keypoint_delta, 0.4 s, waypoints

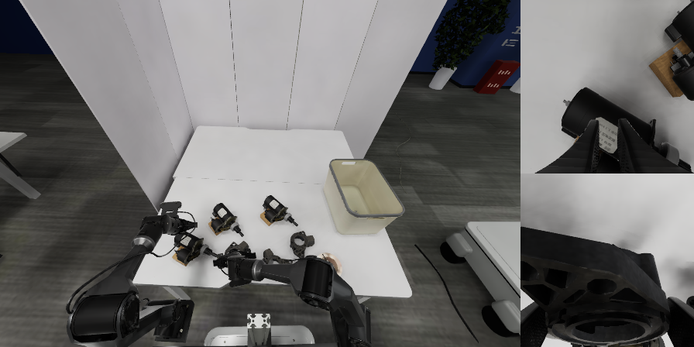R -94 840 323, -15 86 49, -98 -6 -20, 82. L -313 743 403, -4 89 45, 100 0 8, 13. Camera 913, 1 72 69, 100 -2 0

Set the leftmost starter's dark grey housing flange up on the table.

R503536498476494495556509509 L500500500495500500504500500
